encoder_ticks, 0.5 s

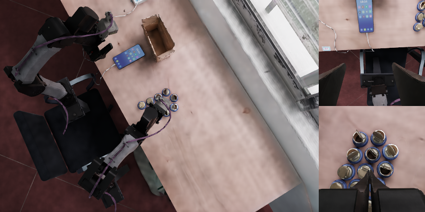R joints 27 98 50 13 0 4, 396 -28 78, 73 37 -57, 42 -91 -6, 0. L joints 10 85 110 -87 4 9, 273 273 316, 48 1 -88, 0 -100 -1, 87. Camera 309 -191 1289, 7 14 -99, 89 -46 0
2352,3161,2614,2200,2045,2090,0,2162,3011,3298,1059,2097,2156,87

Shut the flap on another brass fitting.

2281,3173,2583,2235,2044,2024,0,2162,3011,3298,1059,2097,2156,87
